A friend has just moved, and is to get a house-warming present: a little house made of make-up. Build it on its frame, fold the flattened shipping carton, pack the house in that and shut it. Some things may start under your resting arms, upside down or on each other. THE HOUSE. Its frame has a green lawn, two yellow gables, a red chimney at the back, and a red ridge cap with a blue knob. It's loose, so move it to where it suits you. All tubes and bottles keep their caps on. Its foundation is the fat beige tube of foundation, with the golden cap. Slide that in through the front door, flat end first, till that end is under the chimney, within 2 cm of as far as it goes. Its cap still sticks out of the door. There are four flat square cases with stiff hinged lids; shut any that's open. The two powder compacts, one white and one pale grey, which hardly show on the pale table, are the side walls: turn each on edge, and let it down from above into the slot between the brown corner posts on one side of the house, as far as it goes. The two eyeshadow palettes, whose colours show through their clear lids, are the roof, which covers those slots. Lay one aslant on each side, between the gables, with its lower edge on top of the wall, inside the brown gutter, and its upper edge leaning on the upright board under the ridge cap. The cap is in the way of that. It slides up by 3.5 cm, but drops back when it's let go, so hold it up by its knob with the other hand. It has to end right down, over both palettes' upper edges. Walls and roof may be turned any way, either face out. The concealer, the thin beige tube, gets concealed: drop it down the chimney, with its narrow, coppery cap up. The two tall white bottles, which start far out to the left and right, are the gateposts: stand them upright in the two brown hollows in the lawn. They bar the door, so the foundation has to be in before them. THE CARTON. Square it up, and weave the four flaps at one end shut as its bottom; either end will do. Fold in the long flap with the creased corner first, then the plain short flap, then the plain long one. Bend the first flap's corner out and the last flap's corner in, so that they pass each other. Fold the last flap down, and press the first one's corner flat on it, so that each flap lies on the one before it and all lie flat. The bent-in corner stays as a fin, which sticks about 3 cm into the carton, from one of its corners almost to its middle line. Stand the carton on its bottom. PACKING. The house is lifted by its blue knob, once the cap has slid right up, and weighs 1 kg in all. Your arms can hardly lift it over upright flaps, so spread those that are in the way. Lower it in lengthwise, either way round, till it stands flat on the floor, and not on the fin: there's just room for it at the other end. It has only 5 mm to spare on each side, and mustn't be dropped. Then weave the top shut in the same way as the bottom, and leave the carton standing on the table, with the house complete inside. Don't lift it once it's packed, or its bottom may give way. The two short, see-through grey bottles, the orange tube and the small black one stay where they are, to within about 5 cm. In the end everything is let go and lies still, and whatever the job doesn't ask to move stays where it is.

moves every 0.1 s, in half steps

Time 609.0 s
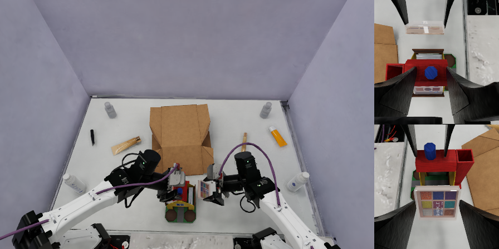C556 R504705316408540503504501600070 L487701314586552495495499400050

hold
hold
hold
L500500500500500500460
L500500500500500500460
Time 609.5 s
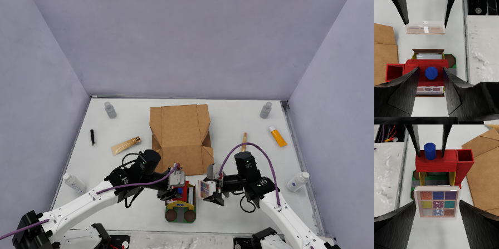C556 R504705316408540503504501600070 L487701314586551495495499400030

L500500500500500500461
L500500500500500500481
L500500500500500500481
L500500500500500500481
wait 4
R496500502 L500478500
R494502501 L500460500
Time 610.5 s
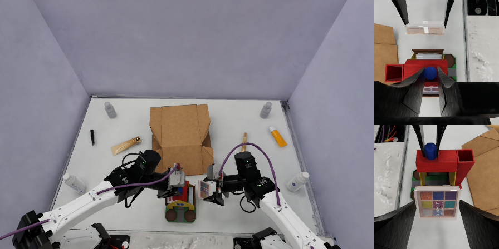C556 R504705316408540503504501600070 L487701314586551495495498400020

R494502501 L500446500
R494502501501500497490 L500436500
R494502501 L499446498
R492504502 L499462498
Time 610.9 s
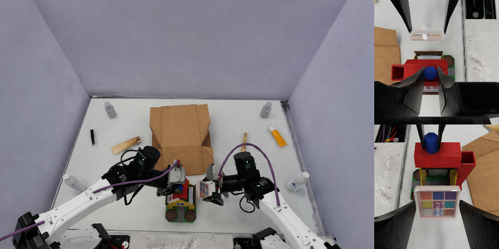C556 R503705316408540503503500600070 L487696314586552495495498400020

R488504504499502494490 L496474497
R487506506498502492490 L499478498
R486508507497502490490 L498478496
R487508513497504490490 L498478496
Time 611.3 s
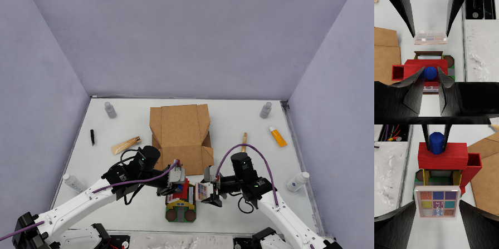C556 R502706314409541500500501600070 L487695314586552495495498400020

R486504516500506491490 L497478499
R485498519503506492490 L497478499
R484494521505506491490 L499478498
R484494521505506491490 L498478496
